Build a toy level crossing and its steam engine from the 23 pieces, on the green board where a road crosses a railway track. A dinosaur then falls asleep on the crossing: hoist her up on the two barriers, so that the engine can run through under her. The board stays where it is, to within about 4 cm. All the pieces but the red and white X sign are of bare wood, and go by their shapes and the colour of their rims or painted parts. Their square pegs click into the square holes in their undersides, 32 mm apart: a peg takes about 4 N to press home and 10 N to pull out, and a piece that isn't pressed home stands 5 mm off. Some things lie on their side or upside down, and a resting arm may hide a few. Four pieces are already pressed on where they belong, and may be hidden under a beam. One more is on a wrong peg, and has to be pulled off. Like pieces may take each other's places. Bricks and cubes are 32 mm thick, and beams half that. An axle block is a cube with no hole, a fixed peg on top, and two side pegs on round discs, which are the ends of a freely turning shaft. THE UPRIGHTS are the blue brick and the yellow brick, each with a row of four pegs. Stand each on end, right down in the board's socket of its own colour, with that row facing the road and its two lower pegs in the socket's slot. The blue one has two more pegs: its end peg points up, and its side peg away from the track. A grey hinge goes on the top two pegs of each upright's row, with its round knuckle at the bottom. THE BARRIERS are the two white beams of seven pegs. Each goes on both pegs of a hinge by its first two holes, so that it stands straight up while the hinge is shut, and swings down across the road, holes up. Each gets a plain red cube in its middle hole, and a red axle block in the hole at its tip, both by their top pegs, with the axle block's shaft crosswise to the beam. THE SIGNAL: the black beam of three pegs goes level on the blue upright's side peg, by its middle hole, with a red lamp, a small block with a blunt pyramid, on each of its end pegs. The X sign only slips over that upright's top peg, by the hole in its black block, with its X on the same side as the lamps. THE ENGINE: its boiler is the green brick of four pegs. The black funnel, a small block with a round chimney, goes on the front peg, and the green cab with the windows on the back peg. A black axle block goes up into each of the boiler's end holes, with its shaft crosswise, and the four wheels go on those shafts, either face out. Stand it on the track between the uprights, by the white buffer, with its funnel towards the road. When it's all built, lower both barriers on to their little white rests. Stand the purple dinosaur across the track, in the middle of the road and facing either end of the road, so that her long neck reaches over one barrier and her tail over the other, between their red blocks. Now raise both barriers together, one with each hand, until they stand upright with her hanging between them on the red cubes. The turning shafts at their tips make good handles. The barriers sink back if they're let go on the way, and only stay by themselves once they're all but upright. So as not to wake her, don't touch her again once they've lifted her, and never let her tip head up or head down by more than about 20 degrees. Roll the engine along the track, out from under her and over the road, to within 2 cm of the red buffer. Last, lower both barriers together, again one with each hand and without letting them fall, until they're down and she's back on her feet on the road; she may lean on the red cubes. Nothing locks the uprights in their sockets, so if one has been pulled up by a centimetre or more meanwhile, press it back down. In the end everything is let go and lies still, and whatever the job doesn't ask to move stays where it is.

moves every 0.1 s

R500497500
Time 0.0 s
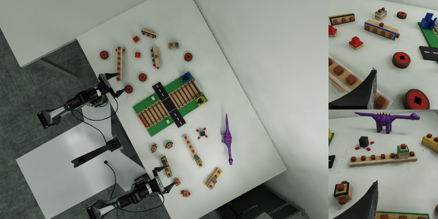C588 R509802168583539539541502409100 L435804302579540547555488418100

R500494500
R501484501502500498500
R502473501503500497500
R502473502504501500500
R501478503505501503500
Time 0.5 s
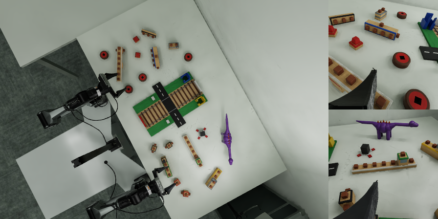C588 R510796168584537540541505409100 L435804302579540547555488418100

R501483505506502509500
R501484507509503515500
R502485510511505519460
R502486512512505520460
R503489514512506521471
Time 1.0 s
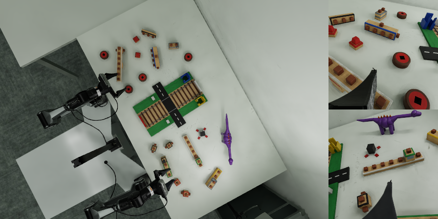C588 R510791171576550541534524409062 L435804302579540547555488418100

R503490515512506521490
R504492516512507521500
R505492516511508521500
R508494512509510520500
R512495507508513519500
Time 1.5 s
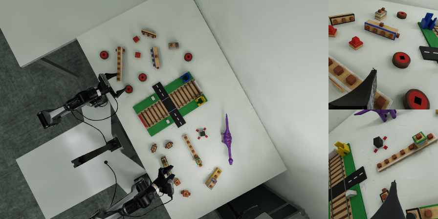C588 R512788177563564544513546412056 L435804302579540547555488418100

R516497500507515517500
R518497496508517515500
R519497492508518514500
R520497489508519513500
R521498485508520512500
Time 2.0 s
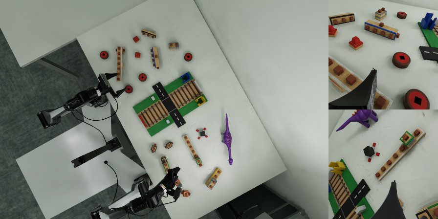C588 R519788174558573535482554418056 L435804302579540547555488418100

R521499482508521511500
R521499480509521511500
R521499479509521510500
R521499480510520510500
R520500481510520510500
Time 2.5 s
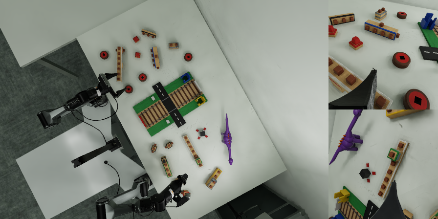C588 R528788165556578527451558435056 L435804302579540547555488418100

R520501485511518511500
R520502489513517512500
R521502492514516513500
R521503494515516513500
R522504494515516513500
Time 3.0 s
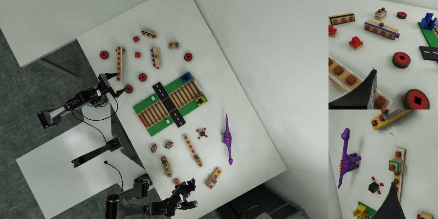C588 R536790161548583528427556460056 L435804302579540547555488418100

R522505494515516513500
R522505492514517512500
R522506492514517512500
R522508491515517512500
R522509490515516512500
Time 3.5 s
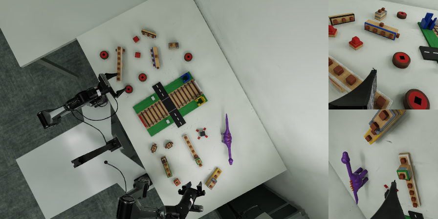C588 R544794157541585533412547489056 L435804302579540547555488418100

R522509489516516512500
R522509489516516511500
R522510488516517511500
R522512488516517511500
R522513487516517511500
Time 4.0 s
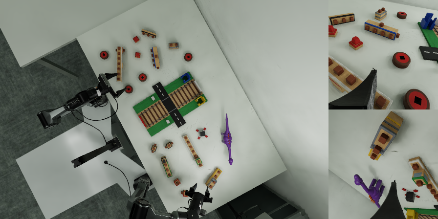C588 R553799152537583541407532519056 L435804302579540547555488418100

R522514486516516511500
R522515485516516511500
R521516485516516511500
R514511491511511508500
R512510493510510506500
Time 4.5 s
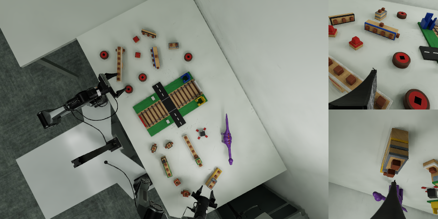C588 R561806146535580548410513542056 L435804302579540547555488418100

R511510493509509505500
R511510492510509506500
R509508494508507505500
R508507497506505503500
R506506500505504502500
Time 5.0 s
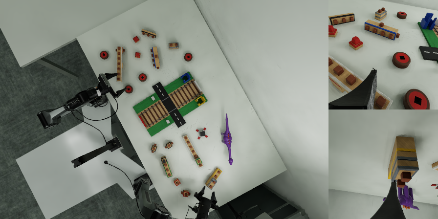C588 R564810144535578552414504551056 L435804302579540547555488418100

R506506500504503502500
R506506499503503502500
R507507499503503502500
R507507499503504501500
R506504499502503500500
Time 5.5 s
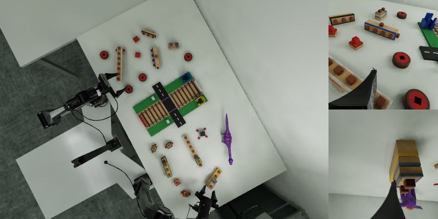C588 R566813144534577554416500554056 L435804302579540547555488418100

R505502498
R503501498
R503501499
R503500499
R503500498
R502500499
R502500499
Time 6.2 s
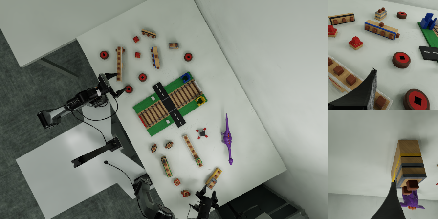C588 R566814144535577554417499555056 L435804302579540547555488418100

hold
hold
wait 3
R503506504
R507513508
R510519512500501500500
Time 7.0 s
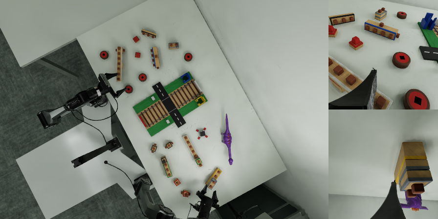C588 R568816144536576553418499557056 L435804302579540547555488418100

R511522516
R509521517500501500500
R507521516
R506519515
R505517514500500501500
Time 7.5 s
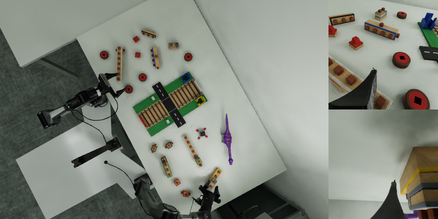C588 R573823149538576552419500559056 L435804302579540547555488418100

R504515512
R503513511
R502511510
R502509509
R500506507
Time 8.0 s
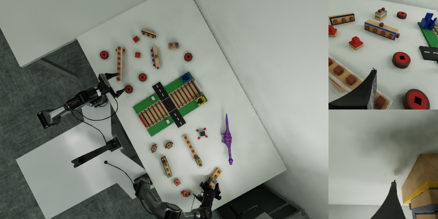C588 R575828151538577552420499560056 L435804302579540547555488418100

R499503506
R499501505
R499501504
R498501504500499500460
R498501504500499499460
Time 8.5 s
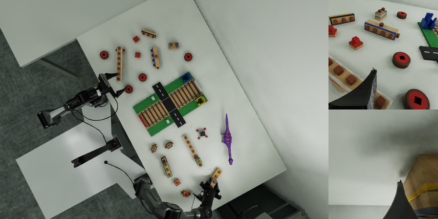C588 R575828152538577552420499560036 L435804302579540547555488418100

R498501503500499500460
R498501502500499500470
R498501502500499500470
R498501502500499500470
R498489502
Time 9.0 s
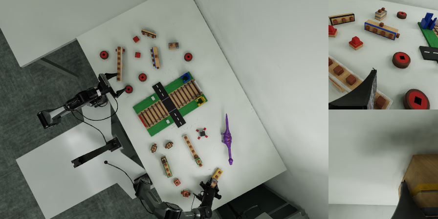C588 R575828152538576552419500559031 L435804302579540547555488418100

R497478503
R500468509498495500490
R503460515496490498490
R505465521493484496490
R505471523491481495490
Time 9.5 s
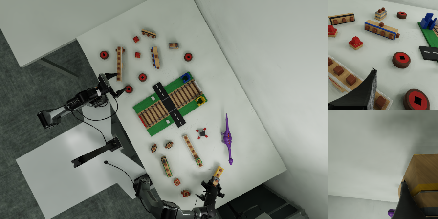C588 R576819158534579552413504549031 L435804302579540547555488418100

R503480524489480495490
R503484524488480495490
R503486523487480494490
R504487523487480493490
R504488523487480493490
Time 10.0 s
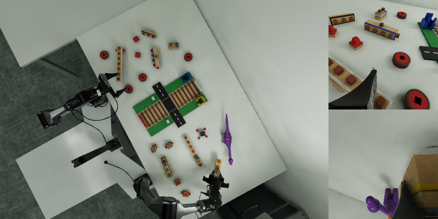C588 R577815169525584547404517521031 L435804302579540547555488418100

R505489522487480493490
R505491522487480492490
R505492522486480492490
R506493523486480491490
R507492523486480490490
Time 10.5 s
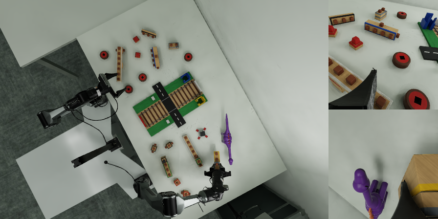C588 R578813180522589539405528490031 L435804302579540547555488418100

R507491523487480490490
R507491524487480490490
R507490525487481489490
R507490525487481489490
R507490525488481489490
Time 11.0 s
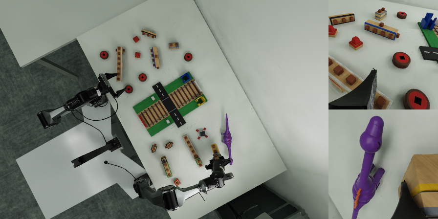C588 R579811192523592531416534459031 L435804302579540547555488418100

R508489526488481488490
R507488526488481488490
R507487527488481487490
R507486528489482486490
R507486529489482486490
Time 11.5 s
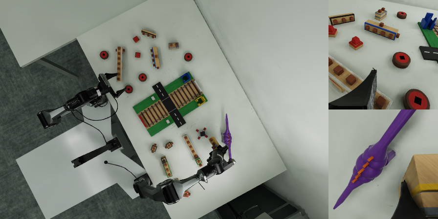C588 R579810205527593524435536433031 L435804302579540547555488418100

R507484531490482485490
R507483533490481485490
R506482534490481484490
R506482535491481483490
R504481537491481483490
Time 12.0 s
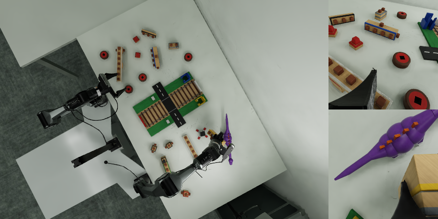C588 R578807220535591520462534414031 L435804302579540547555488418100

R503480538491481483490
R501479539492481483490
R500478540492481482490
R498477540493482482490
R497477541493482482490
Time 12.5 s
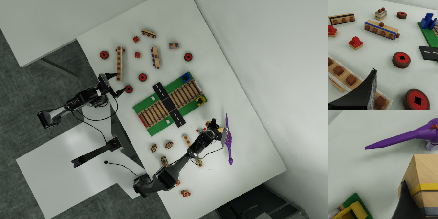C588 R574803236546586521493527404031 L435804302579540547555488418100

R501480528496487486490
R499479528496487486490
R497478531496486485490
R500480525497489487490
R496479530497488486490
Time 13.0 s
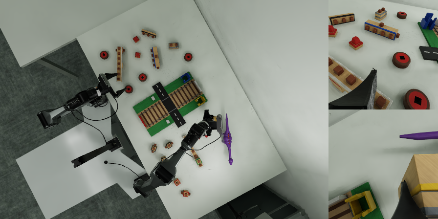C588 R569800248552582524515520403031 L435804302579540547555488418100

R493478533497486485490
R496479527498488486490
R492478531498487486490
R490477534498487485490
R493479528498489486490
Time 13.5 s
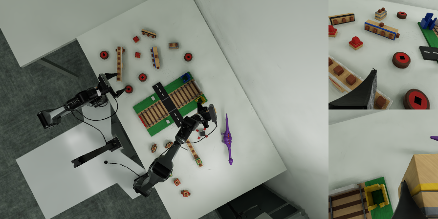C588 R563798260558576530534511406031 L435804302579540547555488418100

R491480528499489487490
R492481525500490488490
R493482523500490489490
R496482520500492489490
R499482515501494491490
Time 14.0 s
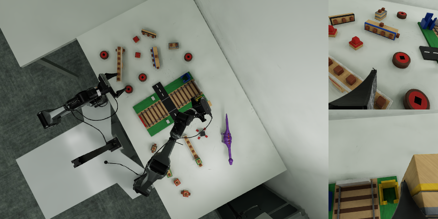C588 R558797268562571534546502411031 L435804302579540547555488418100

R498484515503495493490
R497485515504495494490
R495487516504495494490
R494488518505495494490
R493488519505495495490
